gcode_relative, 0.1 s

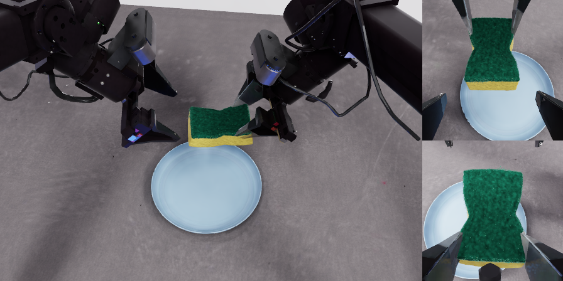R 371 -4 151, -15 66 -74, 98 22 0, 55. L 348 100 176, 15 -67 -73, -97 -23 1, 91. Camera -29 -14 599, 62 9 -78, 14 -99 0

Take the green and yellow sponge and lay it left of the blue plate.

T1 G91 G1 X0.1 Y-0.4 Z-0.1 A0.0 B0.0 C0.0 S14.0
T2 G91 G1 X1.3 Y-5.6 Z-2.9
